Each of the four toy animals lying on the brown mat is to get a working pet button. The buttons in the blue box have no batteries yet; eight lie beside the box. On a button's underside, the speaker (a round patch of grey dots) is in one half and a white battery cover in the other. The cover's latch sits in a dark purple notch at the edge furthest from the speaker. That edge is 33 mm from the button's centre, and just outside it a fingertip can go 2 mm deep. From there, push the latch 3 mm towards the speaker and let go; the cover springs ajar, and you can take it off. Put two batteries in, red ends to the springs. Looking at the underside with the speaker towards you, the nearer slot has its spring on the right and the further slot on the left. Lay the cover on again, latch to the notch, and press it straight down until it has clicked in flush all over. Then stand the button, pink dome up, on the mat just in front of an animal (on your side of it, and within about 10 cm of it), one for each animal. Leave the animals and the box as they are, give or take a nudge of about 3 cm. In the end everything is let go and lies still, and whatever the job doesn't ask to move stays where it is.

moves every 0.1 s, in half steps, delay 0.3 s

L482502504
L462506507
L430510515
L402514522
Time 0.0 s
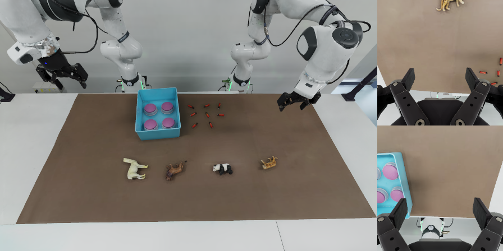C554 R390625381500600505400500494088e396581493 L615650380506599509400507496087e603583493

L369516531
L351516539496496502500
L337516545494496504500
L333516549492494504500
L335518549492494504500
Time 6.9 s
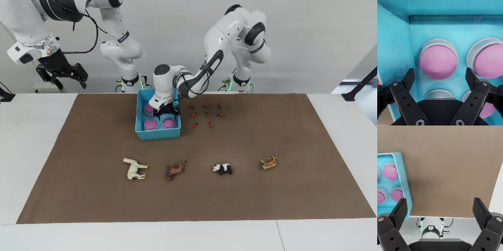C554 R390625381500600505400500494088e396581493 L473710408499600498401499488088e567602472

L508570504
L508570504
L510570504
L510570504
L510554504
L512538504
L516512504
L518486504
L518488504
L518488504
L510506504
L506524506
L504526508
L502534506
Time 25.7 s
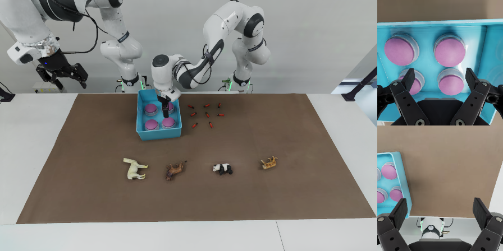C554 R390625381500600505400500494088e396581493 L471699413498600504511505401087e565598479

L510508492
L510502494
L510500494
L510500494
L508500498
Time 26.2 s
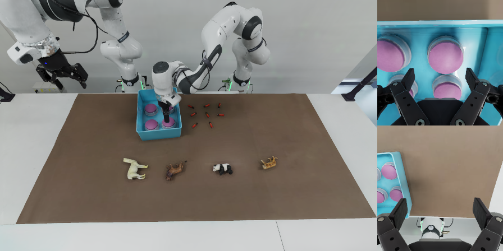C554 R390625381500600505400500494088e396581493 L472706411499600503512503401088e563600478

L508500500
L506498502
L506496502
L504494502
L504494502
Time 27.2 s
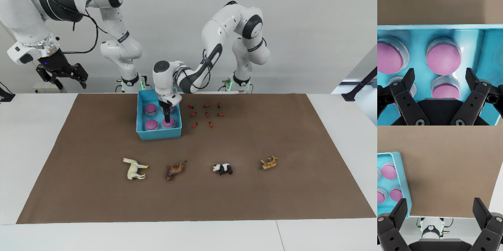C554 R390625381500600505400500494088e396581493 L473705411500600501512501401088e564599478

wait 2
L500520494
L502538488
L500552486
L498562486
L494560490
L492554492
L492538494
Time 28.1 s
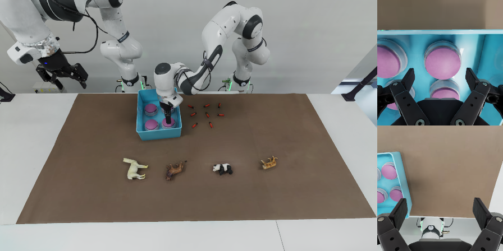C554 R390625381500600505400500494088e396581493 L474709410500600501513501401088e563600478

L492522494e484512498
L492512494e486508502
L492506496
L490504500
L490504500
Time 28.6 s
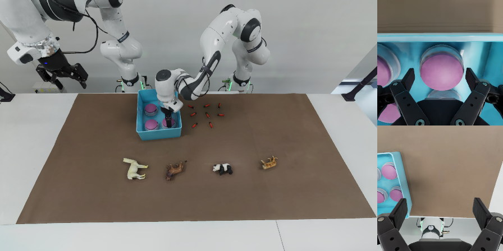C554 R390625381500600505400500494088e396581493 L475716409500600500513500401088e562602476

L490512500
L492522498
L492530498
L492536500
L492528500
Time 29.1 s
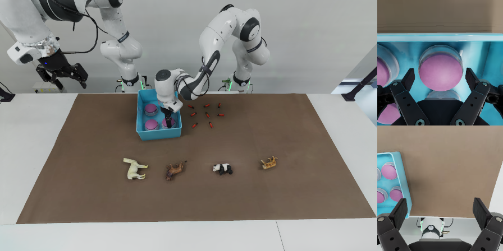C554 R390625381500600505400500494088e396581493 L474717409500600500513500401088e561603477

L494518502
L494508500
L494502500
L494502500
L494502500
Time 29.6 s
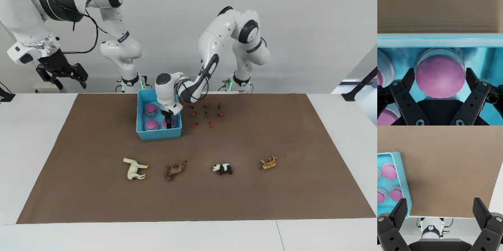C554 R390625381500600505400500494088e396581493 L474721409500600500513500401088e560604476

L494502500
L496502500
L496502498
hold
hold
hold
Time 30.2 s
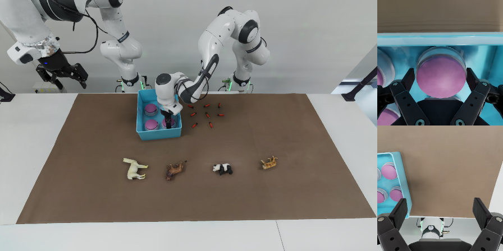C554 R390625381500600505400500494088e396581493 L474721409500600501512501401088e559604476

hold
hold
hold
hold
L502498502500500500460
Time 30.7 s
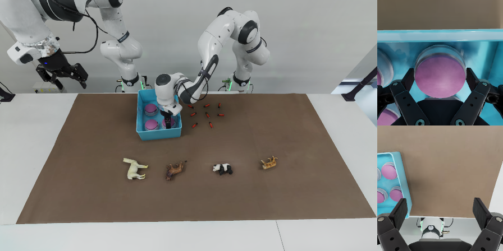C554 R390625381500600505400500494088e396581493 L473721409500600501512501401088e559605475

L502498502500500500460
L502498502500500500460
L502498502500500500460
L502498502500500500460
L502498502500500500460
hold
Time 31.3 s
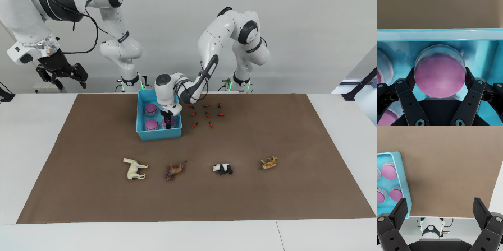C554 R390625381500600505400500494088e396581493 L473721409499600501512501401080e559605475

hold
hold
hold
hold
hold
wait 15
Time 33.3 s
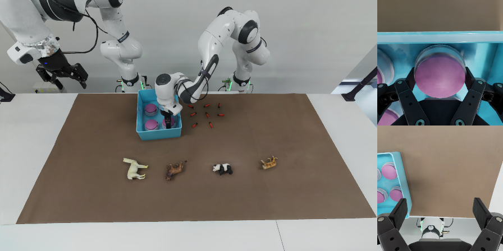C554 R390625381500600505400500494088e396581493 L473721409500600501512501401080e559604476

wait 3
L500482500
L500464500
L500430500
L504404502
L504368510504502500490
L504344518506502500490
L499336546522506506490
L495338570534510511490
L490354596552516519490
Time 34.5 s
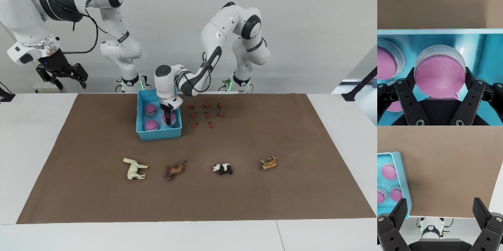C554 R390625381500600505400500494088e396581493 L474707410499600501512501401080e563600479

L486368608564518523490
L484382612571520529490
L482390610575520532490
L482390604575520536490
L482388600575518538490
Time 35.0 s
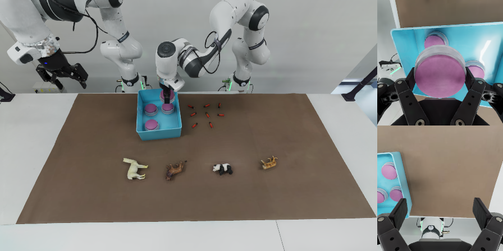C554 R390625381500600505400500494088e396581493 L473677429490595530503530405080e570593484

R516498512500496500500 L484386592575516540490
R532498523500494500500 L486386586575516540490
R557496543500472498500 L492386576575514542490
R577494564498454498500 L497386568575512542490
R588490584498434496500 L503390556575510544490
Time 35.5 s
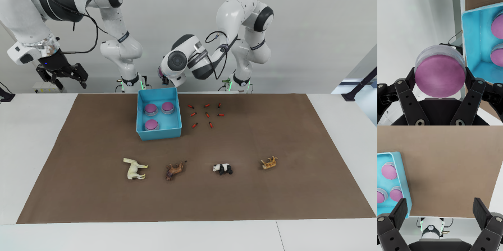C554 R390625381500600505400500493088e396581494 L470653452475564573480570432080e574593481

R592490596496422496500 L509392550577508544490
R590488600496416496500 L515396538577504546490
R588488600496414496500 L521398530577502546490
R586486598496414496500 L526404517577500544490
R584484596498414496500 L530408507577498544490
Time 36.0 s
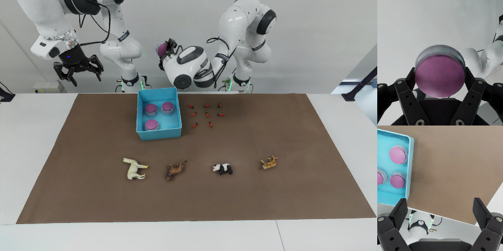C554 R405623389500600504408501461088e398580501 L469629467469513594453584473080e576594477

R580478596498414496500 L534416491577494544490
R578472594498414496500 L536422481577492544490
R574462594498412496500 L541432467577490542490
R570456593498412496500 L543440457579490542490
R564446591498412496500 L545452445579488540490
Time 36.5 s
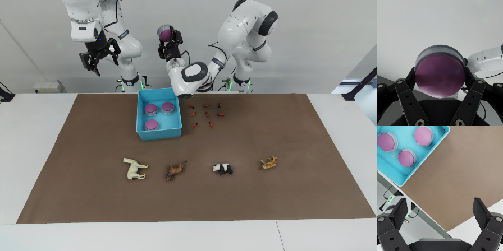C554 R421619403499600502442501419088e397579513 L473608471472458586429570510080e578594476

R560438587500414496500 L547462435579488540490
R552426583500414496500 L550476425579486538490
R546416577500414496500 L552486417579484536490
R539416565500426496500 L550502417575486534490
R533420557500438498500 L548516421571486529490
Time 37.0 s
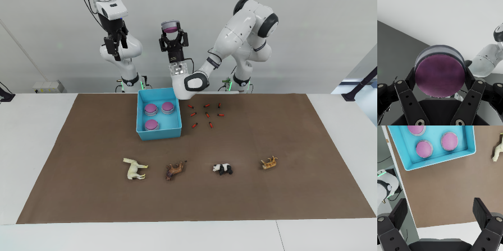C554 R435608419499600500500500400088e394580521 L481595462484413547411533531080e579595474

R527432547500458498500 L539526433557490525490
R523440540502472498500 L533534445546494519490
R515460526502484498500 L525524458528498515490
R512478514504490498500 L519514468516500510490
R508490506504494498500 L512502476508502510490
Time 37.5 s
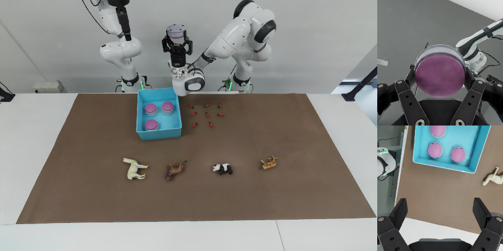C554 R441595429500600498534498406087e393580522 L488597450495400506404506528080e578597471

R508496502504494500500 L510494482506502508490
R508498502504494500500 L508492486504502508490e498506492
R508498502504494500500 L506492488504502508490
R508496502 L504494490502504506490
R506496500 L502496490502504504490
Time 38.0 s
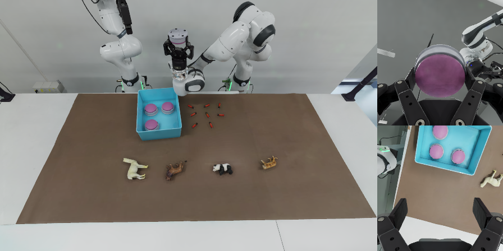C554 R441592431500600498537498407087e393580521 L489600448497400500404502527080e578599468

R504496500 L500498490
L500500490
L500500494
hold
hold
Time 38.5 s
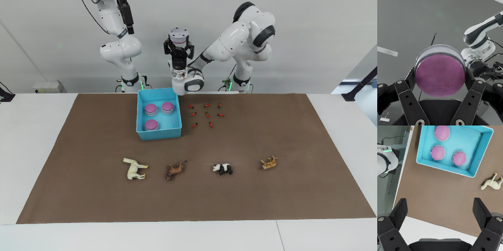C554 R442592431500600500539500408087e394580520 L490599447500400499404500528080e578599468

hold
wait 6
R516502506 L500500502498516500490
R532504513 L500500502498534500490
R562506521502498500500 L500500502498562500490
R583508528502496502500 L500500502498584500490
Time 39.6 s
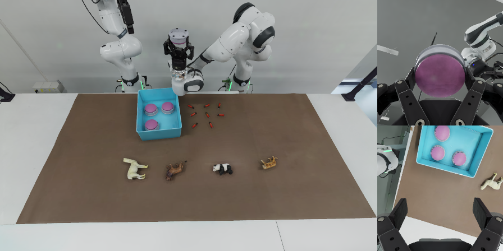C554 R442592431500600500539500408087e394580520 L490599446500400499404499529080e578600467

R613510534502496502500 L498504502498598500490
R635508537504494502500 L498506500498604500490
R645508535504492502500 L498510500498590500490e535536445
R647506531504492502500 L496510500498574500490e537540443
R632504525504494502500 L498508498498546500490
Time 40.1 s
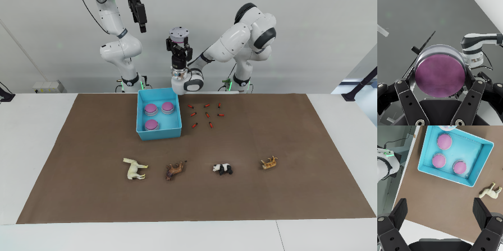C554 R455593437499600501544501410087e396580519 L490598446501400498427498568080e580601466

R618502522504496502500 L498508494498526500490
R596504516 L496506498498512500490
R580508514 L494504504496506500490e517528468
R560514509 L492502508496504500490e519528468
R548518505 L496502504
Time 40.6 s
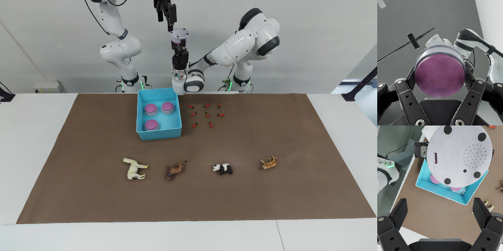C554 R479595445497600502552503414087e403579511 L491599446501400497457497590080e585604460

R538522501 L500506496
R532522499 L500506498
R524518496 L496504504e510516482
R518514496 L496500508e508510488
R514512496 L498498506
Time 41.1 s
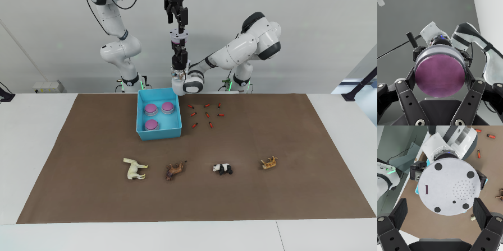C554 R488598447496600505553506415087e407580507 L491599446501400499459498591080e587607456

R512510498496506500500
R512510498496506500500
R512510498496506500500
R510508498
R504506496
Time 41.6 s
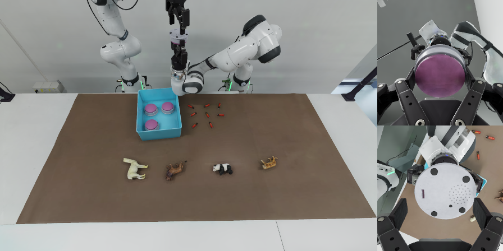C554 R489599447497600505553506415087e408580507 L490599446501400498459498591080e588610454

R500504496
R496500494
R496500496
R496498496
hold
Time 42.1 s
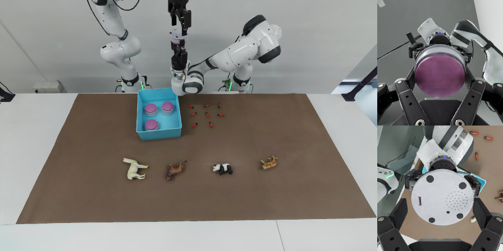C554 R491600447497600504551505414087e408580507 L490599446501400499459498591080e588610454

hold
hold
hold
R498506502
R498514502
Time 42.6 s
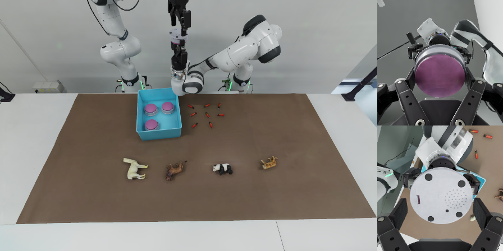C554 R491600446497600503550504414087e408580507 L490599446501400499459498591080e588610454

R498520502
R496524502
R494518504
R490510506
R490502508
R488500508
R488498508
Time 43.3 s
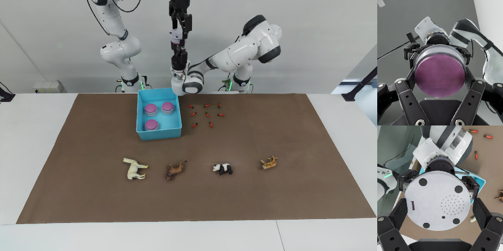C554 R492604446496600503550505414087e408580507 L490599446501400499459498591080e588610454

R490500508
R490500508
R492500504
R496500502502498498481
R498500502502498500481
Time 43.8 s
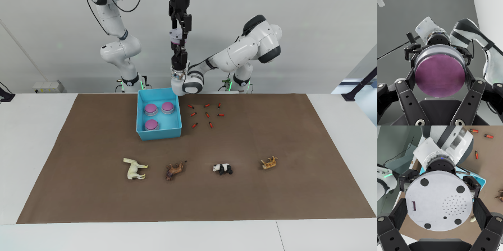C554 R491604446496600503550504414087e407580508 L490599446501400499459498591080e588610454

R500500502502496500483
R500504506 L508494492
R500502506504496502515 L508492492
R500500506504498502515 L508492492
R500486506504498502515 L508492492
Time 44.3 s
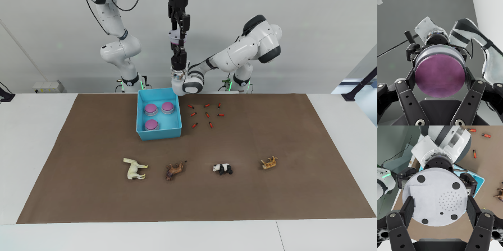C554 R490603446497600501550503413072e406579509 L489600447499400499459500591080e588609454

R502468506 L498496494
R498456514500498500500 L494500498
R494444522498498498500 L494502496
R489442532 L494506494
R485444538494498496500 L494506494
